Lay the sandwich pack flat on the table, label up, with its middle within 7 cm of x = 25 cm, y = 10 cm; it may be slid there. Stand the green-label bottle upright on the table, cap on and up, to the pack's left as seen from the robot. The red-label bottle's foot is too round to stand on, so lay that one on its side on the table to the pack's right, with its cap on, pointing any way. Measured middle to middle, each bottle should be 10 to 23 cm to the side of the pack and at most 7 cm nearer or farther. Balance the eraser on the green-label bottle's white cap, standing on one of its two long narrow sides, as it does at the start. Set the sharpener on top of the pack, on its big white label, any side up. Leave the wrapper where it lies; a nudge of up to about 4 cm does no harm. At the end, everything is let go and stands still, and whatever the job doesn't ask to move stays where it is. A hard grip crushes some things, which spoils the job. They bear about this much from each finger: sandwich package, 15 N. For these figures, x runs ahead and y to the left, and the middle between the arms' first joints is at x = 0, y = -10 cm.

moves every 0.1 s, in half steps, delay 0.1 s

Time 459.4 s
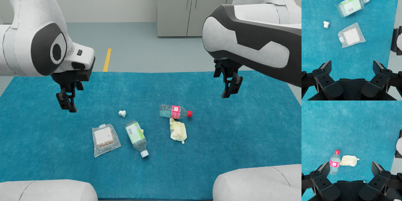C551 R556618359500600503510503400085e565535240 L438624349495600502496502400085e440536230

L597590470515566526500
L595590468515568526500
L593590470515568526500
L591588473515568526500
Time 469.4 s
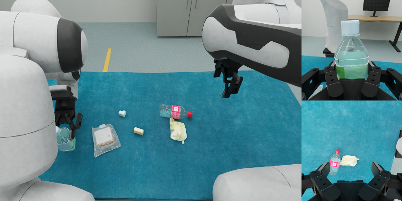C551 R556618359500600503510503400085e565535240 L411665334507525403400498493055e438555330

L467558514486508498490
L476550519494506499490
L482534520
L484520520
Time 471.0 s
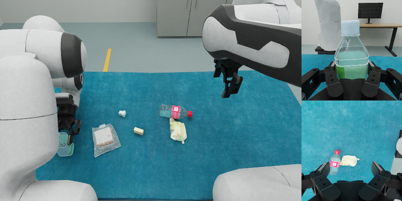C551 R556618359500600503510503400085e565535240 L407675336504519402400499496055e433567338

hold
L502500496
L502500496
L502500496
L502500496
L502500498500500500530
L500502498500500500530
L500502500500500500530
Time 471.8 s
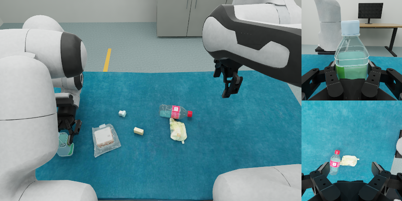C551 R556618359500600503510503400085e565535240 L407674336504518402400499496058e433566338

L500502502500500500523
L500502504500500500514
L500502504500500500505e484500498
L500500514502500500500e482500498
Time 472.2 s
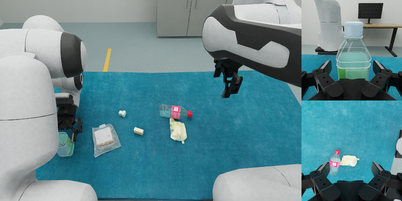C551 R556618359500600503510503400085e565535240 L407674336504518402400499496085e432566338

L499496522504500500500
L494488549508498501500
L493480571512498501500
L497476595520498502500
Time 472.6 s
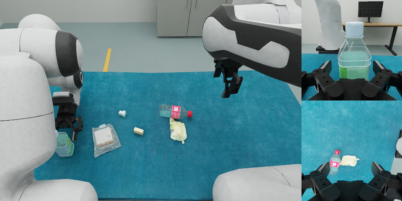C551 R556618359500600503510503400085e565535240 L407674340503522403400499496085e431565337

L507470604525496503500
L526472598535494504489
L541478586543492503489
L557488570553492504484e505424441
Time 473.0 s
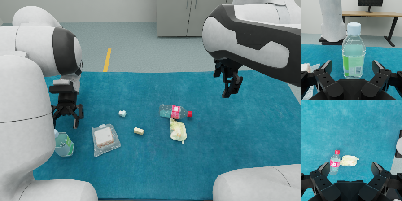C551 R556618359500600503510503400085e565535240 L408671354503539408400498496074e431561334

L567492552561492505492e510406420
L577494537565490504486
L580492525567490504492
L579490519567490504487
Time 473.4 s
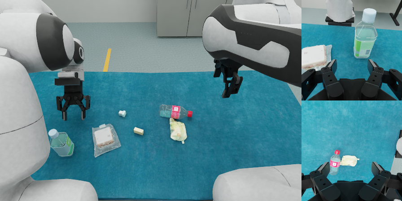C551 R556618359500600503510503400085e565535240 L415671364503563423400496493061e433551326

L579490517567490504492
L581490516567492504487
L579492517569492504493
L579500519569492504491
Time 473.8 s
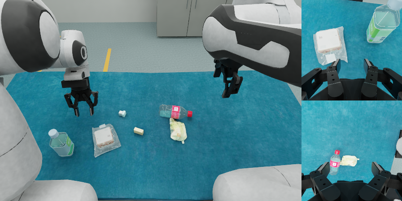C551 R556618359500600503510503400085e565535240 L427670371502589454401496488043e436538308

L579508519567492504500
L572520515561492503500
L566530514555492501500
L549532508540494501500
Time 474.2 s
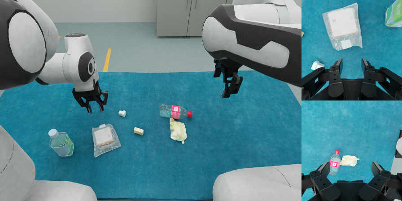C551 R556618359500600503510503400085e565535240 L438672376500599488401498485039e438532296

L535532506528494501500
L519520504514496500500
L508512503506498499500
L503506506
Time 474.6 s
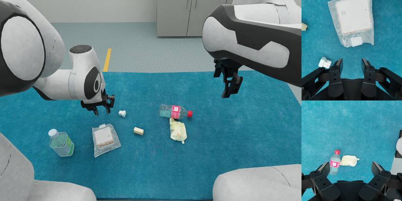C551 R556618359500600503510503400085e565535240 L442676376500600499401500483039e439531294

L501504506
L501504506
L500504504
L500504504
L500504504
L500504504
L500504504
L500504504
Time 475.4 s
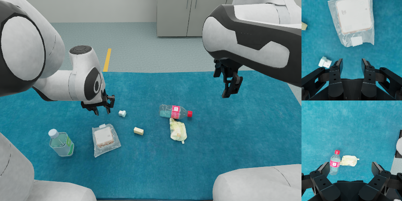C551 R556618359500600503510503400085e565535240 L442676376500600500401500483039e439531294

L500504504
L500504504
L500504504
L500502504
